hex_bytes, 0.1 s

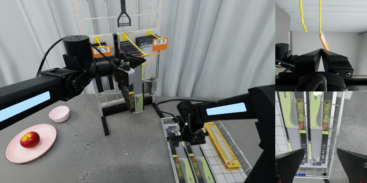R 197 574 361, 0 99 16, -99 2 -10, 67. L 12 193 417, 93 2 36, 1 -100 2, 0. Camera 709, -1 60 80, 100 1 0

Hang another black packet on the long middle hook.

82D7EA94A7F486981D384800800800800800800FFF
